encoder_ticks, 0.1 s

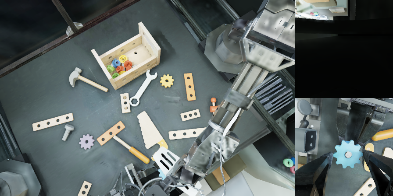R joints 28 25 0 -8 46 22, -229 -4 64, -7 32 -95, 98 19 -1, 53. L joints -39 40 34 -36 -68 10, -226 7 25, -12 -98 -17, 99 -12 0, 22. Camera -120 -7 713, 20 -12 -97, -55 -84 -1
2369,2335,2045,1962,2567,2304,53,1601,2500,2437,1640,1280,2157,22

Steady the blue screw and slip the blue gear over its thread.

2369,2335,2045,1962,2567,2304,38,1590,2485,2458,1634,1272,2151,23
